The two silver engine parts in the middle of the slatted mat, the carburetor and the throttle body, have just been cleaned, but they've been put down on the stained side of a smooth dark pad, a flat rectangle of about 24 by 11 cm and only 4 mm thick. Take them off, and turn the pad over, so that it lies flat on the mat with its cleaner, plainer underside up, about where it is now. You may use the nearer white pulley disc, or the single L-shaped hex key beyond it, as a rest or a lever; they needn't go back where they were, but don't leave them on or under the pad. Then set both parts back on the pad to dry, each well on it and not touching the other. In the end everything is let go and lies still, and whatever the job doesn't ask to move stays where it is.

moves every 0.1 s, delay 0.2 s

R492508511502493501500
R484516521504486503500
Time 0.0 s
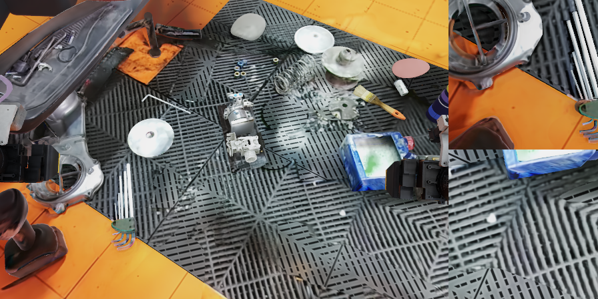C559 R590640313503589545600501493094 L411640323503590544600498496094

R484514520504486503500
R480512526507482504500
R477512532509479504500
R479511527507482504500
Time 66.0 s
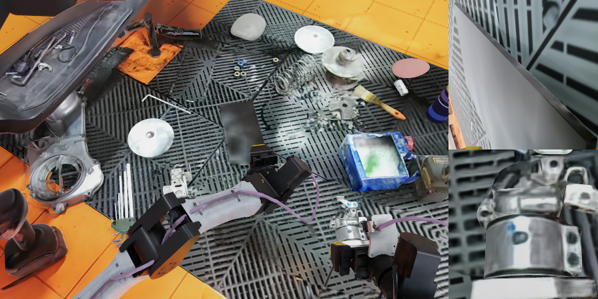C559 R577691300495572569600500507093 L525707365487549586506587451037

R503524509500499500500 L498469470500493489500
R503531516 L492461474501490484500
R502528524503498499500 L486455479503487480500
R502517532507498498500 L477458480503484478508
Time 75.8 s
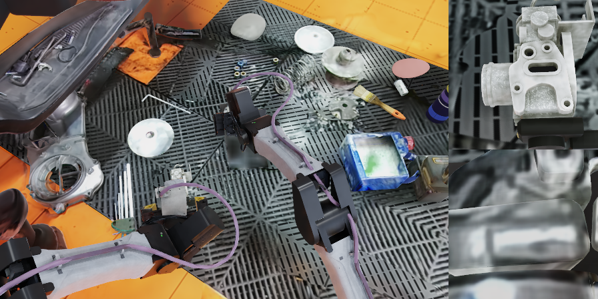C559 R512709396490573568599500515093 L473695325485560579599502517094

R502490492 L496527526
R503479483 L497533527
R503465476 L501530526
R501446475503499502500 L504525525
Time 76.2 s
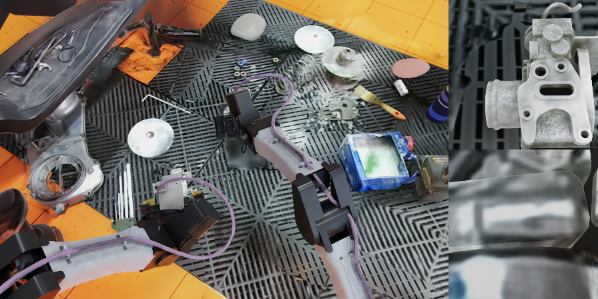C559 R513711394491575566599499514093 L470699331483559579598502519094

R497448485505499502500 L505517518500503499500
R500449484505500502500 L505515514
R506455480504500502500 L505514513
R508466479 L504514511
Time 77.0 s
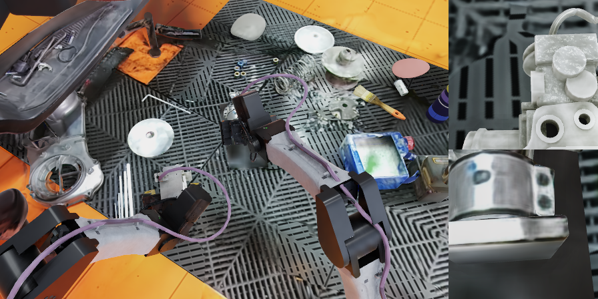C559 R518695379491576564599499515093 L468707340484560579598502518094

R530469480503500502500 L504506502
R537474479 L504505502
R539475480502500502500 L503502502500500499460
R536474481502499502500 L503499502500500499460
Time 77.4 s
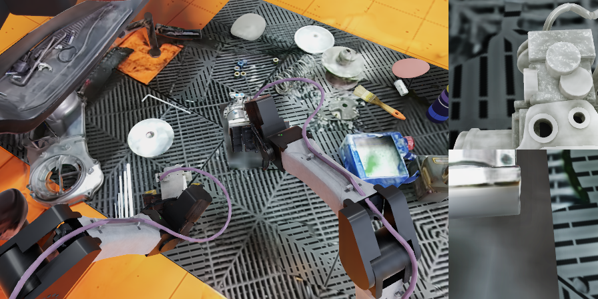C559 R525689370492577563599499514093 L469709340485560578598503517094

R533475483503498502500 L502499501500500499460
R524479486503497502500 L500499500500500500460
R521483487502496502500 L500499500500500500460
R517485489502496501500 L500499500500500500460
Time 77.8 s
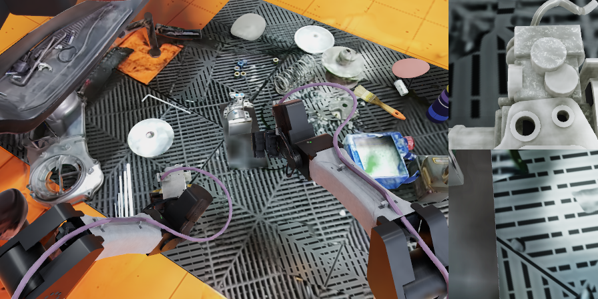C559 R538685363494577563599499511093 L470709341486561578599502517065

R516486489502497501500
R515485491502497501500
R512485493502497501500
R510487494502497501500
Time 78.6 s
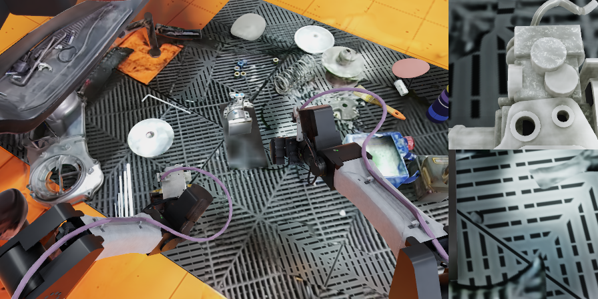C559 R548682358494578562599499512093 L470709341486561578599502517065

R506488495502498502500
R504488498502498502500
R502489499502498501500
R501491500502498501500
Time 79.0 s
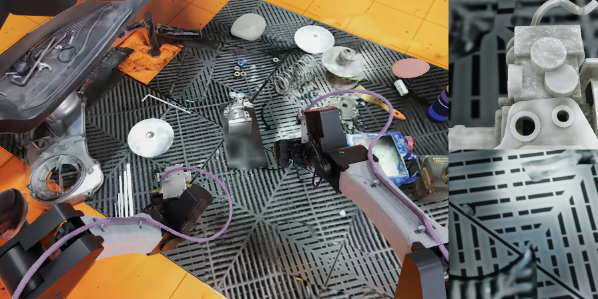C559 R550682356494578562599499512093 L470709341486561578599502517065

R501491500503498501500
R500490500503498501500
R500491501503498501500
R500492502
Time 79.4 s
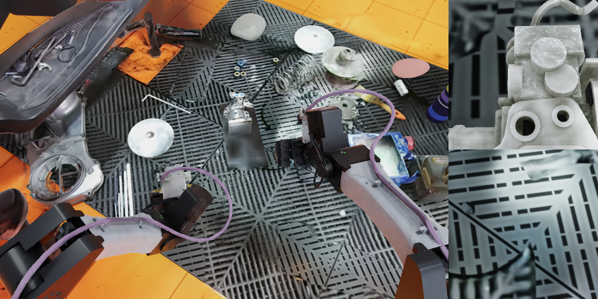C559 R550681356493578562599499512093 L470709341486561578599502517065

R500496502
R500498502
R499499502
R500499502
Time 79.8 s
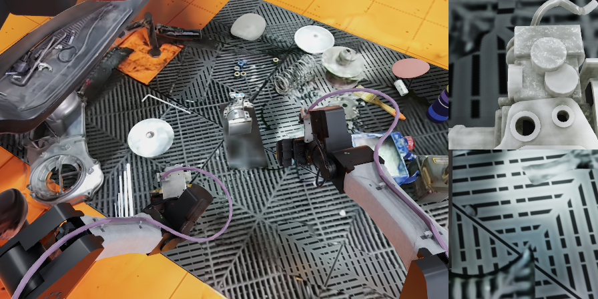C559 R550680355492577563599500513093 L470709341486561578599502517065

hold
hold
hold
hold
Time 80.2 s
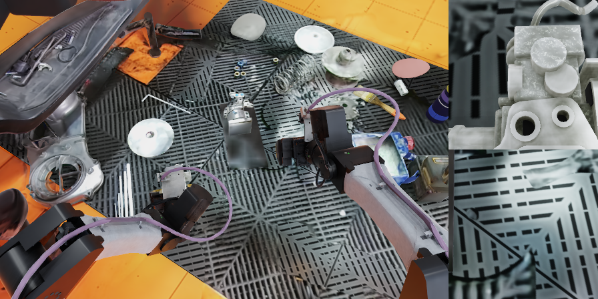C559 R550679356492577563599500514093 L470709341486561578599502517065

hold
R513498491
R525495483498500500500
R535492477
R526491482
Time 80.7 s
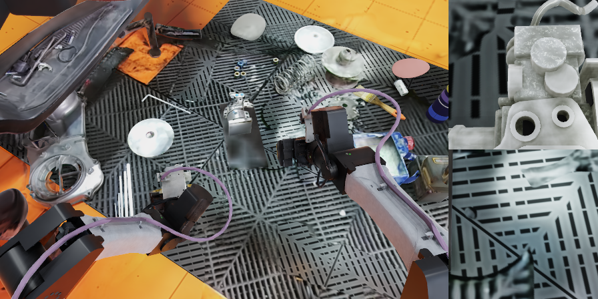C559 R551680356491577563599500514093 L470709341486561578599502517065

R523496478497498500500 L500492500
R523500475495498500500 L500484500
R527502471493498500500 L500478500
R524501476494498499500 L500476501
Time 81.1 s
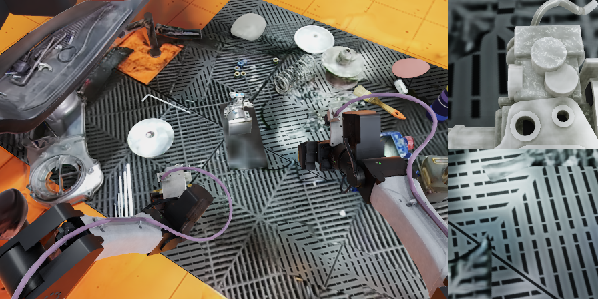C559 R563675350493575565599500511093 L469709341485561578599503516065

R518501479495497499500 L502473504504499498490
R513504480494496500500 L503472507505498498490
R513505481494497500500 L504473507506498497490
R511504483495498501500 L504474507506498497490
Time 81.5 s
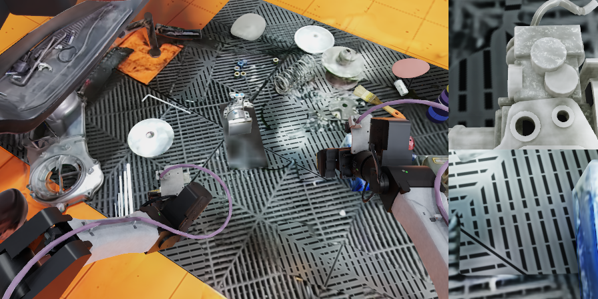C559 R572673345494576564599499510093 L469706339485564575599505515065

R507504485495498501500 L503475507506498497490
R505504487495498501500 L503476507506498497490
R504504488496498501500 L504476508507498497490
R504504489496498501500 L504477507507498496490
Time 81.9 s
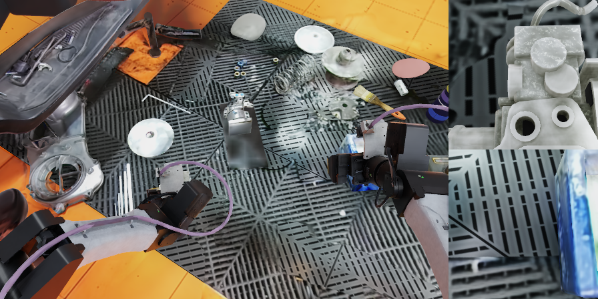C559 R577672341494577563599499510093 L469704339484565575599506515065

R504503489496498501500 L504477508507498496490
R504504490496498501500 L504476508507498496490
R502504491496498501500 L504477508507498496490
R499504493496498501500 L504478508507498496490
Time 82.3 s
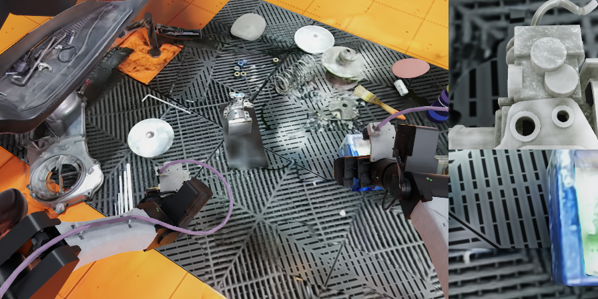C559 R580672339494578562599499510093 L469702339484565575599507515065

R497504494497498501500 L504480508507498496490
R496504495497498501500 L504481508507498496490
R497504495497499501500 L505481508507498496490
R497505496497499501500 L505481508507498496490
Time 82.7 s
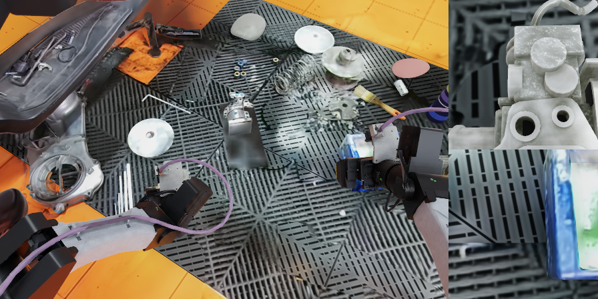C559 R581672338494578562599499511093 L468701339484565574599507515065

R497504496497499501500 L504482508507498496490
R498503497 L503486506506498497490
R498502498 L501492504505499499490
L500497503503499500490
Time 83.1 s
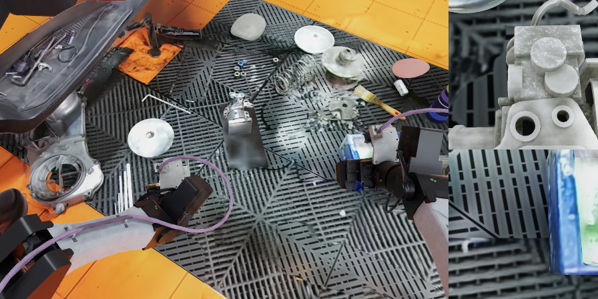C559 R580672338493579561599500512093 L469699340485563576599504515065

L499499502
hold
hold
L500502499
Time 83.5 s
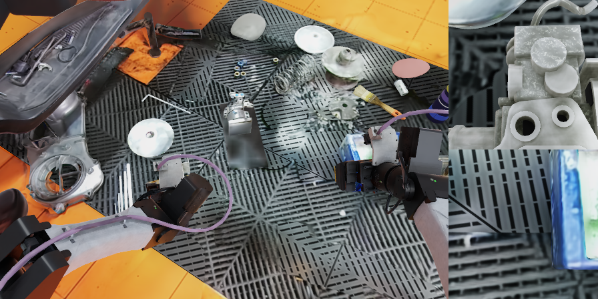C559 R580673337492580559599500512093 L470696341485560578599502517065

L500503499
L499503499
L499503499
L499503499
L500503499
L499503499
L512499506
L525496513
L535493519
L540494521
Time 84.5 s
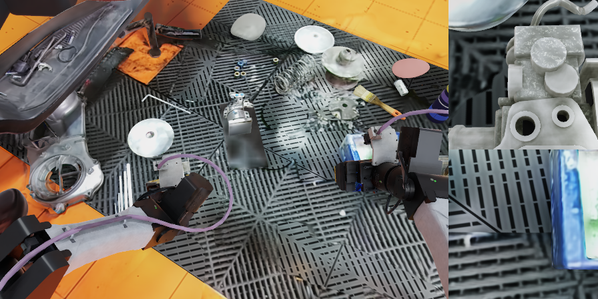C559 R580673337492580559599500512093 L471696342485560579598502517065

L538498518
L534502516497500502490
L533506515497500503490
L534507515497499503490
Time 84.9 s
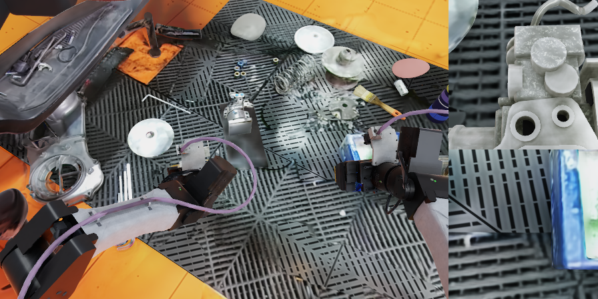C559 R580673337492580559599500512093 L484692351487558580599500516065

L534508515497499503490
L534510515497499502490
L533513515497499503490
L529514513497499503490
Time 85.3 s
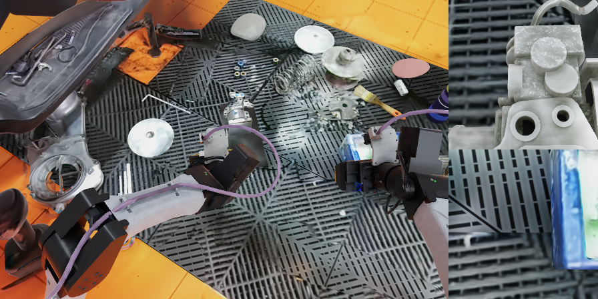C559 R580673337492580559599500512093 L496692358487559580599500516065

L528519512497499503490
L528524511497500503490
L524527509497500503490
L519530506497500503490
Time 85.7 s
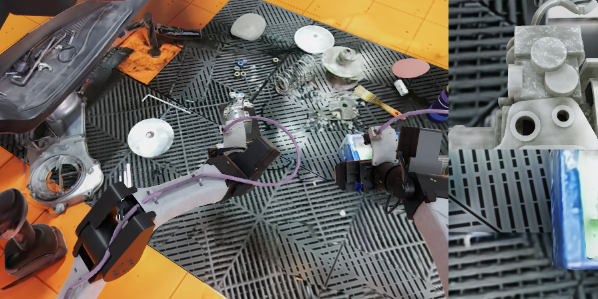C559 R580673337492580559599500512093 L507694365487559580599500516065

L510530501497499503490
L506529499498499503490
L503525498
L503521498
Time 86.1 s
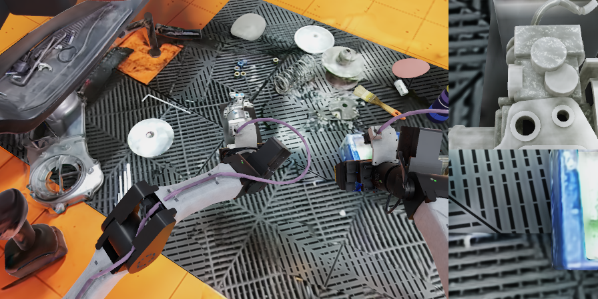C559 R580673337492580559599500512093 L513702368487560579599502515065

L504513499
L503508499
L503507498500499500531
L502507498500499500531
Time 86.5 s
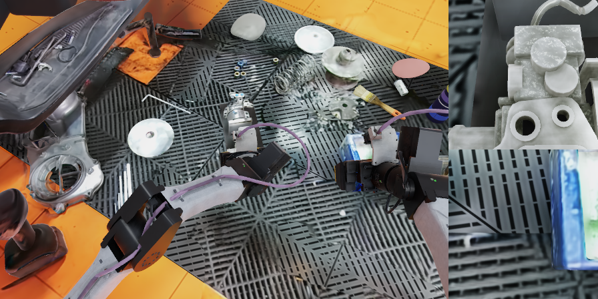C559 R580673337492580560599500512093 L513707368486561578599503515065

L502507498500499500527
L501514494497501501500
L500517492495501502500
L499517493495501503500
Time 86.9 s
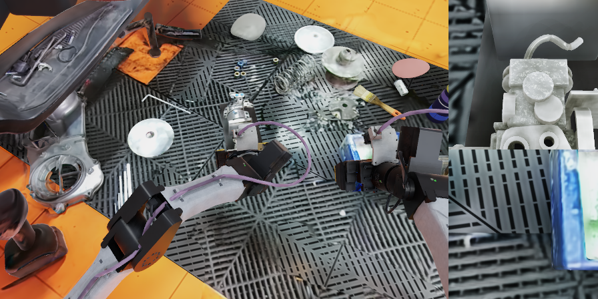C559 R580673337492580560599500512093 L514704369486557581598500517094

L498516494495501503500
L499506486495501503500
L501493478496501502500
L503478472498502501500
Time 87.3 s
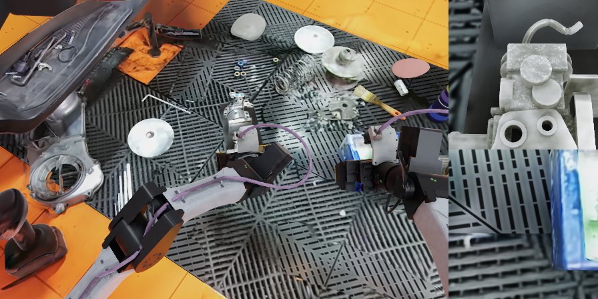C559 R580673337492580560599500512093 L514706368485558580598501517094

L503466470
L500450472501503499500
L497438477503503497500
L493432479503504497500
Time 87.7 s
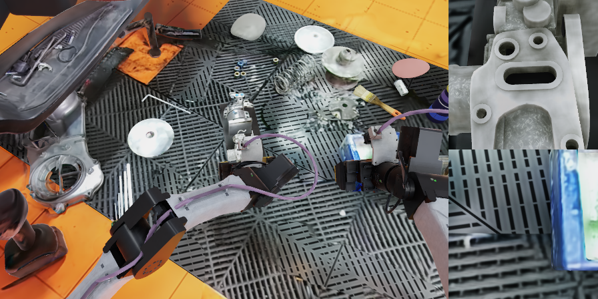C559 R580673337492580560599500512093 L516706359485561578599506514094

L492432480503505498500
L492434480503507500500
L492437479502509501500
L491439478502510502500
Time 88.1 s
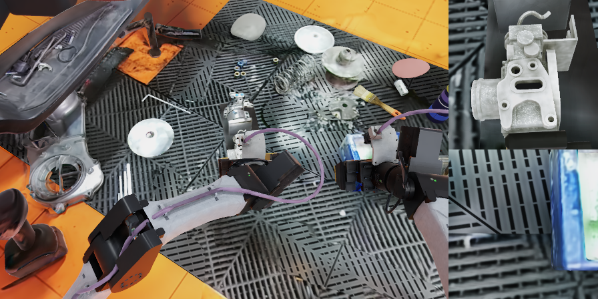C559 R580673337492580560599500512093 L516688353491559580599501510094

L491439477501510503500
L492456483501508503500
L494473489500505502500
L496485495500503501500
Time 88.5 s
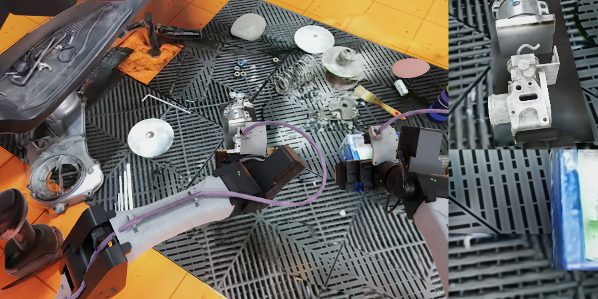C559 R580673337492580560599500512093 L515671347497557582600501503094

L496490497
L497489498
L498488498
L498488498
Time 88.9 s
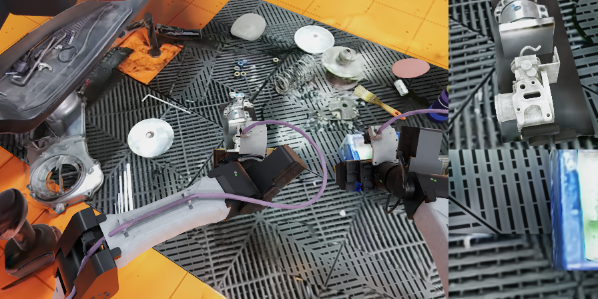C559 R580673337492580560599500512093 L515669346498557582600503501094

L498489499
L498491500
L499496500
hold
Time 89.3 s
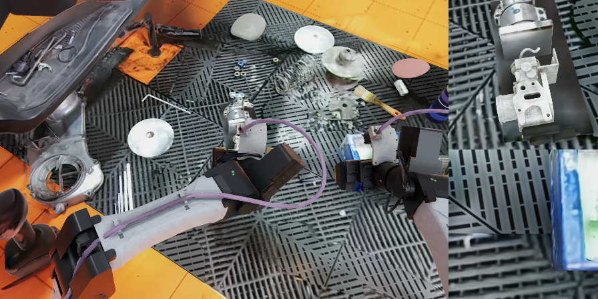C559 R580673337492580560599500512093 L514666345499557582600503499094

L500504501
L500504501
L500503501
L500503501
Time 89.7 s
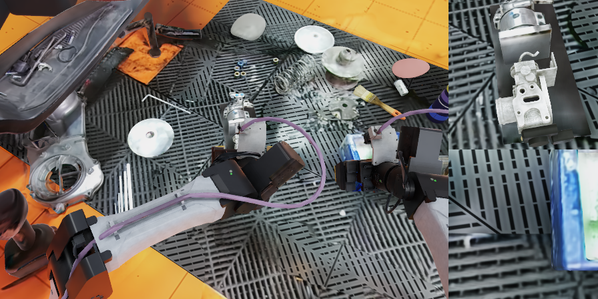C559 R580673337492580560599500512093 L514665345500557582600502499094

L500503501
L500503500
L500503500
L500503500
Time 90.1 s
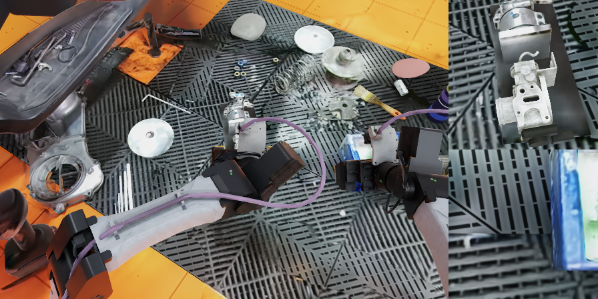C559 R580673337492580560599500512093 L514665345500557582600502499094

L500503500
L500503500
L501502500
hold
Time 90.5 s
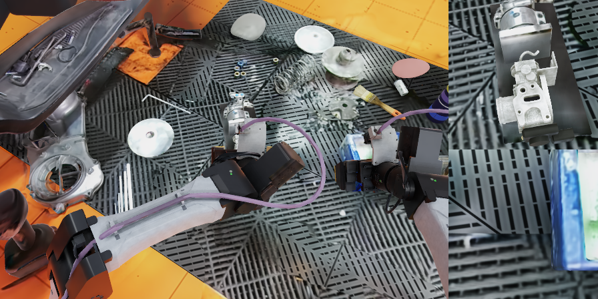C559 R580673337492580560599500512093 L514665345500557582600502499094

hold
hold
hold
hold
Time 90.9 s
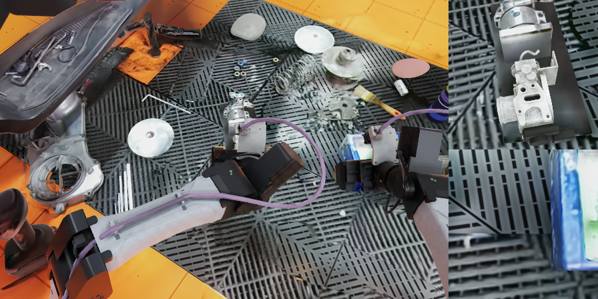C559 R580673337492580560599500512093 L514666345500557582600502499094

done
